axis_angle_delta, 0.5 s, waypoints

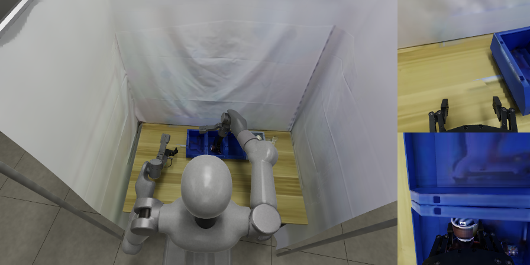R 520 -55 26, -20 25 -95, 98 7 -19, 37. L 458 218 89, 80 -12 -58, -15 -99 0, 70. Camera -190 33 1282, 55 1 -84, 7 -100 3

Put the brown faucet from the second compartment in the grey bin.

right position: -0.2 -0.9 9.3; rotation: -0.65 -0.42 0.64 1.3; gripper: 2.3
